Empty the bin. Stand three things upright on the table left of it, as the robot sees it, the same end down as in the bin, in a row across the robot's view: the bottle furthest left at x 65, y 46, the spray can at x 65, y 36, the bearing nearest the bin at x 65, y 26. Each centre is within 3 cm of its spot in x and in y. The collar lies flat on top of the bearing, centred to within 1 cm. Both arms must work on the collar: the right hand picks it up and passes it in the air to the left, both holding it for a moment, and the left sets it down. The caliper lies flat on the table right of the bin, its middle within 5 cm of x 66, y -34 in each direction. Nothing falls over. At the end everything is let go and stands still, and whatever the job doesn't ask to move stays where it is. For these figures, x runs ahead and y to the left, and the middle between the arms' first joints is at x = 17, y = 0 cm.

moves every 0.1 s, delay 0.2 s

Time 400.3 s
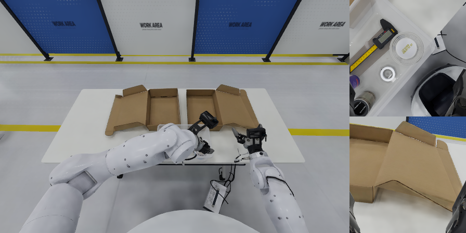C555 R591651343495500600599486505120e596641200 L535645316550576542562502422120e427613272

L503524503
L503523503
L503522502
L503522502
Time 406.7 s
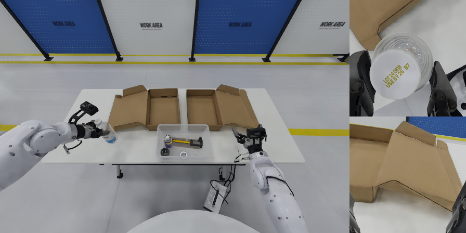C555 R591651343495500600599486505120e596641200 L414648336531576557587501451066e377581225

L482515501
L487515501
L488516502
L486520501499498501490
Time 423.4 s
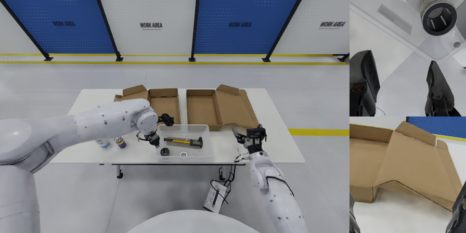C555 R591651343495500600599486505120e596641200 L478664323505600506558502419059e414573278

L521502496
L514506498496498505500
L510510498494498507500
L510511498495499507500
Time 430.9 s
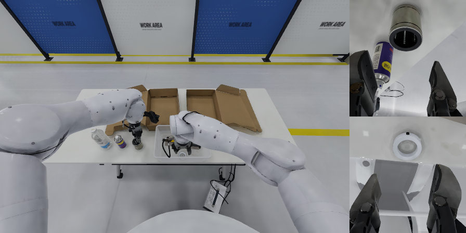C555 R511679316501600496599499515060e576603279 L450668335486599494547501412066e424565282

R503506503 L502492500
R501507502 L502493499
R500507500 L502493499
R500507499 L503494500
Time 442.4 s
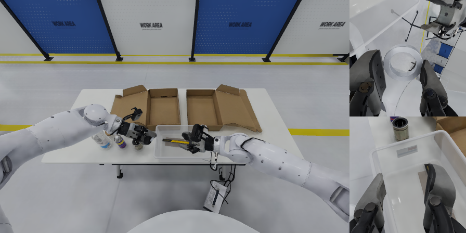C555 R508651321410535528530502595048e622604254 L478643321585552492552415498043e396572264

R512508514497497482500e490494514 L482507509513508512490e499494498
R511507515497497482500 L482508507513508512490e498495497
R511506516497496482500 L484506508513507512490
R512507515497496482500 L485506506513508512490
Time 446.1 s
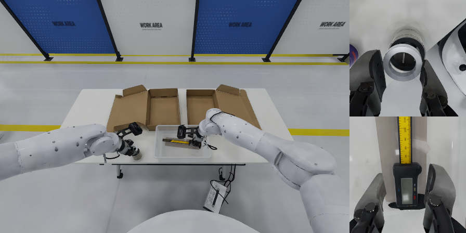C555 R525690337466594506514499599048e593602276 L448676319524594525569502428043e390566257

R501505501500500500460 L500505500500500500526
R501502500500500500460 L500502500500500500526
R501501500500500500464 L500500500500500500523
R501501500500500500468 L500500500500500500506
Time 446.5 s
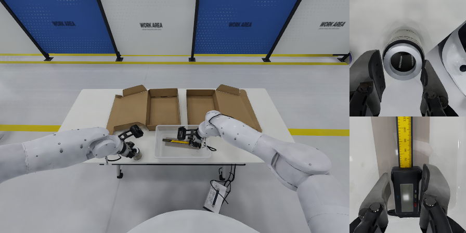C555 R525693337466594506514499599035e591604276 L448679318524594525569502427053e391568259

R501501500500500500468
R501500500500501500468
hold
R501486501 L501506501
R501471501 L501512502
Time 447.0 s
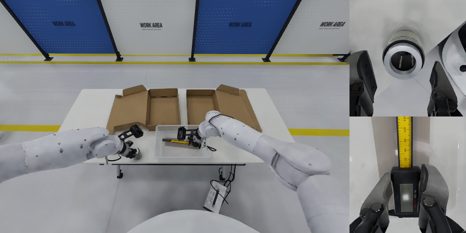C555 R525693337466594506514499599033e592604276 L448679318524594525569502427067e391568259

R500474504 L501509501
R499472504 L501507501
R500469501 L502508502
R499464504 L501509502
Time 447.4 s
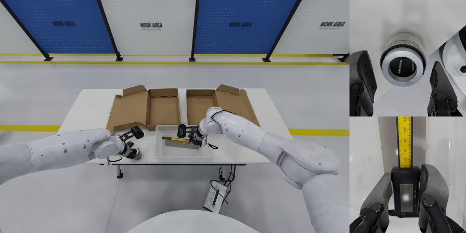C555 R525686336466594505514500599033e595601276 L448682319524594525569501427067e392569261

R499477504 L501505502
R500482503 L501503502
R501482502 L502502501
R500480503 L501502501
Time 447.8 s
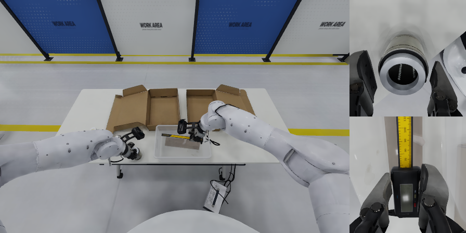C555 R525677336466594506514499599033e597597276 L448685319524594525569502427067e394571262

R500484503 L501502501
R500487503 L501501501
R501489503 L501501501
R501489502
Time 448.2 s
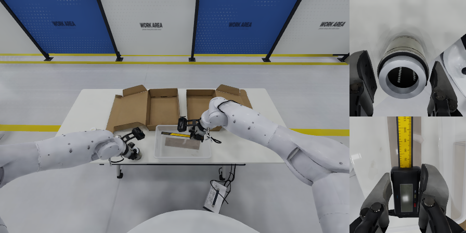C555 R525670336466594505514499599033e599594276 L449686319524594525569501428067e394571262

R501490502 L501501501
R500490502
R500491502
R500494502
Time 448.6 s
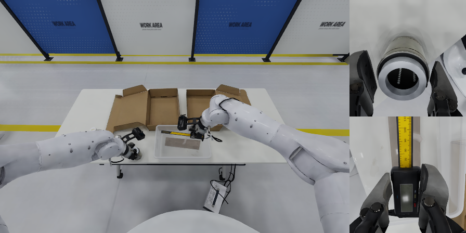C555 R525667336466594505514499599033e599593276 L449687319524594525569501427067e394571263

R501496502
R501498502
R501498502e499504499
R501498502
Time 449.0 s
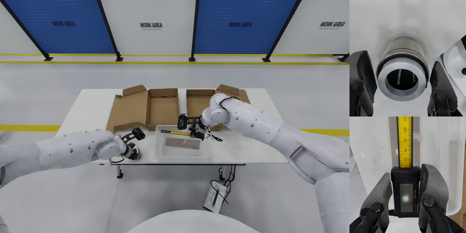C555 R525666336466594506514499599033e599593276 L449687319524594525569501427067e394571263

R500498501
hold
hold
hold
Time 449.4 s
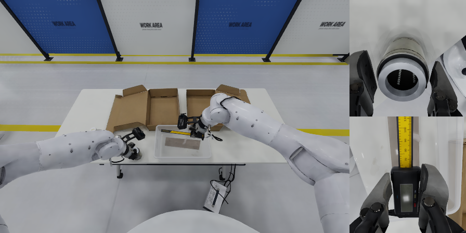C555 R525666337466594506514499599033e600594276 L449687319524594525569502427067e394571263

hold
R513499499 L500500500500500500460
R526500498500502500490 L500500500500500500460
R534500497 L500500500500500500460
R532500495500502500490 L500500500500500500460
R532500495500502500490 L500500500500500500460
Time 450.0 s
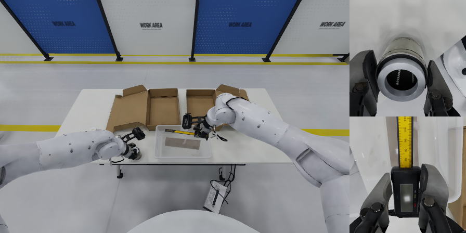C555 R532665336466594506516499599033e604593274 L449687319524594525569502427056e394571263

R532500496500502500490
R533500496500503500490 L500489500
R533500496 L500478500
R533500495500502501490 L502482502
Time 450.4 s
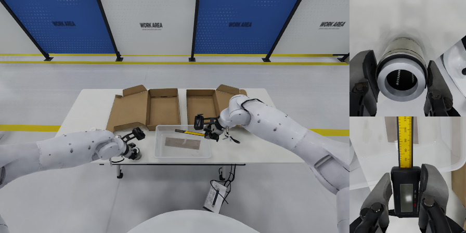C555 R546665334467594507519499598033e613592268 L449687319524594525569502427056e394571262

R533500496500503501490 L503492501
R533501496 L502498499
R532500496500502500490 L502498500
R533500496500503500490 L501498500
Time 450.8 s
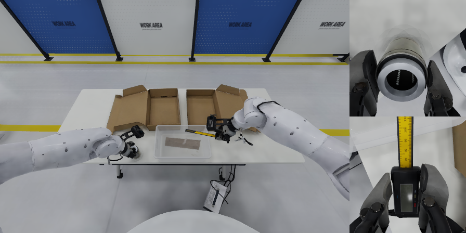C555 R558665333466594508522499598033e620591262 L448682319524594525569502428056e393569261

R533500496 L501498500
R533501495500503500490 L502498500
R533500496500503500490 L502498500
R534500496500503500490 L502498500
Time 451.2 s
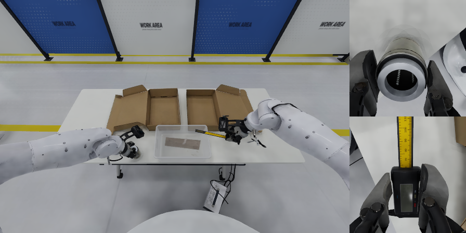C555 R571665331467594509525499597033e626590256 L448682319524594525569502428056e393569261

R534501497 L501498500
R535504497500503500490 L501498500
R534505496500503500490
R533509496500503500490
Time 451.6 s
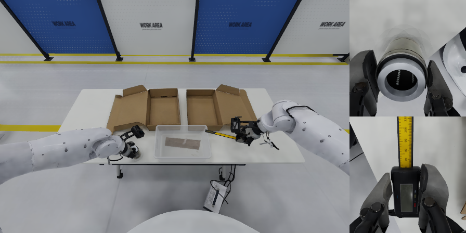C555 R584665329467594510528499596033e630588250 L449682319524594525569502427056e393569261

R533513497500503500490
R530519496499503500490
R527523496499503499490
R521528497
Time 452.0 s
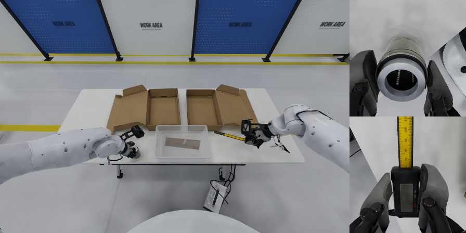C555 R598669328467594512531499595033e632589246 L449682319524594525569502427056e393569261

R517530498
R510530498500501501490
R506526498
R504522499
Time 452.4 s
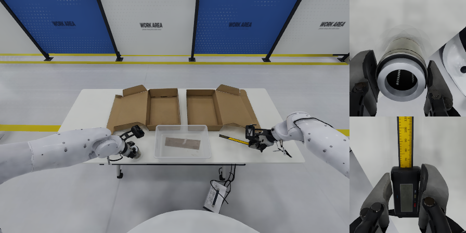C555 R606680327468594512533499595033e632592245 L449682319524594525569502427056e393569261

R502513500
R501511500e497497506
R501511501e497496507
R502511500
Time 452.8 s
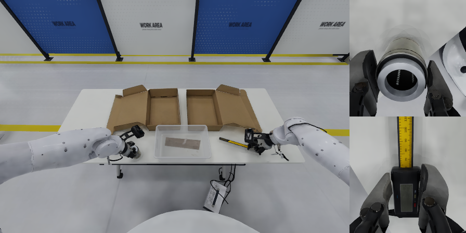C555 R608687326468594512533499594033e631595246 L449682319524594525569502427056e393569261

R502509501
R500509501
R501510500
R501509499
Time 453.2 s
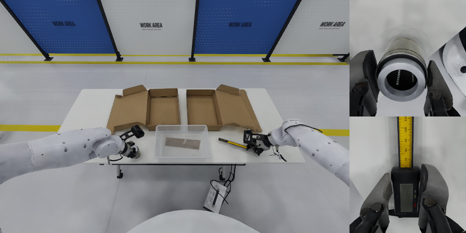C555 R608691327467594513533499594033e630594248 L449682319524594525569502427056e393569261

R501508500e497496506
R500505500e498495505
R502502500
hold
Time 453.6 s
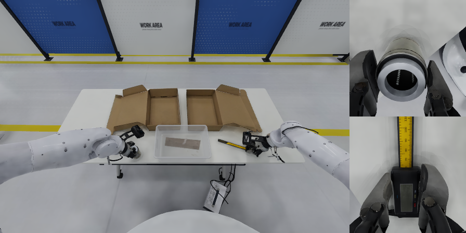C555 R608694326467594512533499594033e629594249 L449682319524594525569502427056e393569261

hold
R501500501500501500523 L501501512
R501500501500501499523 L501501523
R501500501500501499520 L500502531
R499500501500500500505 L499504531
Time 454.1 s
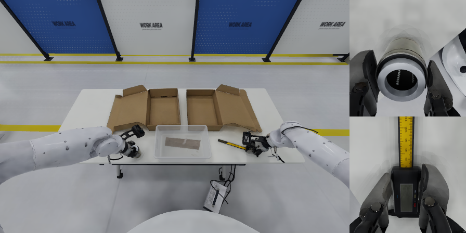C555 R608694326467594512533499594034e629594250 L449682320525594524569501427056e393569261

R499485499 L499511526
R499472498e509482494 L499514521
R499471500e508481494 L499513513
R500477500 L499507507
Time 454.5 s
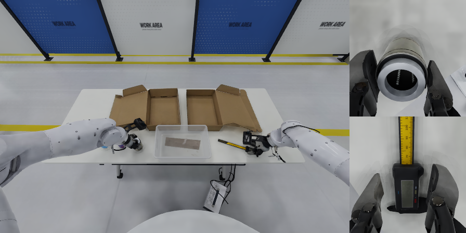C555 R608693326468594512534500594054e629593249 L450683331525594525568501427056e399571268

R500481498 L499502503
R499482499
R499485499
R499488500
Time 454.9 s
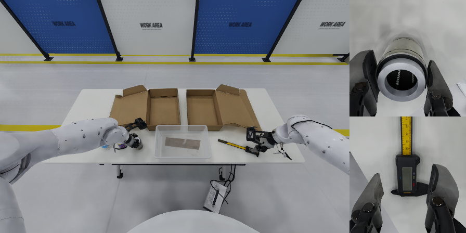C555 R608682325468594512534499594054e632587247 L449687334524594525569502427056e402574270

R499490500
R499491500
R500491500e501491500
R500491500e501490500
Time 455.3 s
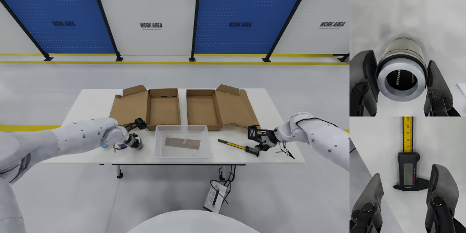C555 R608677325468594512534499594054e633585245 L449687334524594525569501427056e402574270

R501492500
R500496499
hold
hold
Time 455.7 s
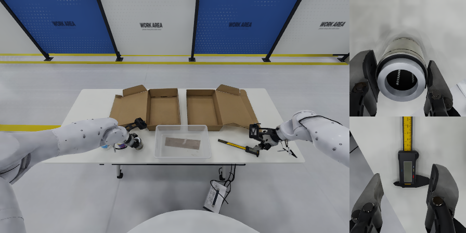C555 R608674325468594513534499594054e634582245 L449687334524594525569502427056e402574270

hold
hold
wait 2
L500500500500500500514
L500500500500500500514
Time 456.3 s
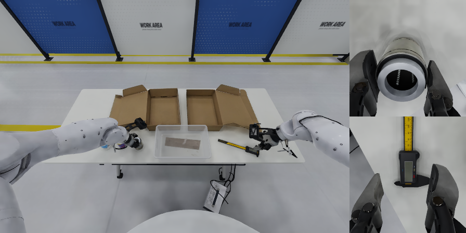C555 R608674325468594512534499594054e634582245 L449687334524594525569502427056e402574270

L500500500500500500512
hold
hold
hold
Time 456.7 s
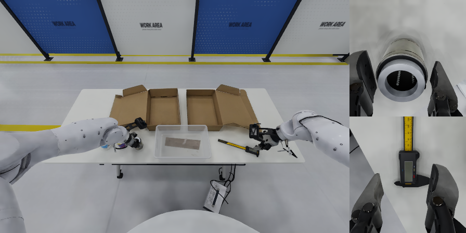C555 R608674325468594512534499594054e634582245 L449687335525594525569502428068e402574270

hold
L498485497
L496469496
L496453496
L496448494
L496446494
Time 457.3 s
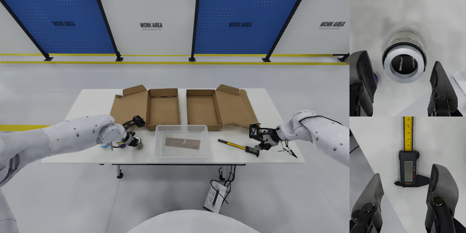C555 R608674325468594512534499594054e634582245 L448679334524594525569502428068e398569267

L497446494
L499466497
L502487500e495501494
L502500498e497505498
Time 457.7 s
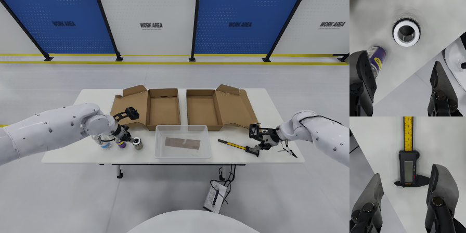C555 R608674325468594512534499594054e634582245 L445659331524594525569502428068e392561259

L502501498
L502500499
hold
hold
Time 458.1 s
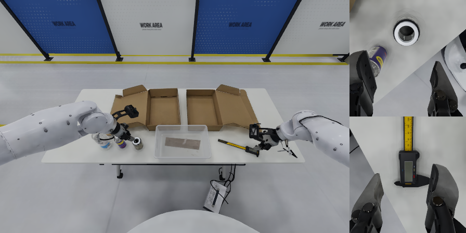C555 R608674325468594512534499594054e634582245 L445657331524594525569502428068e391562257

hold
hold
hold
hold
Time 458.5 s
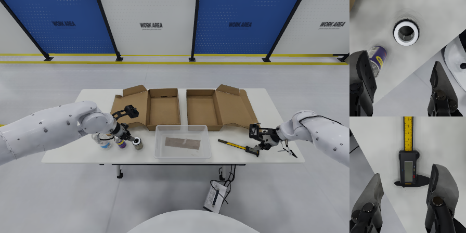C555 R608674325468594512534499594054e634582245 L446657331524594525569502428068e391562257

hold
hold
hold
hold
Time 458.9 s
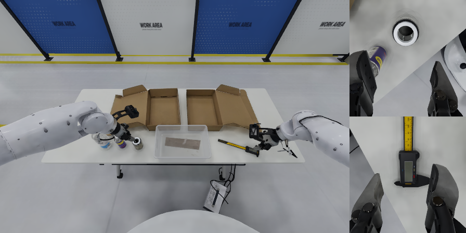C555 R608674325468594512534499594054e634582245 L446657331524594525569502427068e391562257

hold
hold
hold
hold
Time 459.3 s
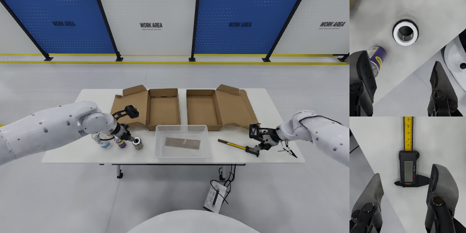C555 R608674325468594512534499594054e634582245 L446657331524594525569502427068e391562257

done
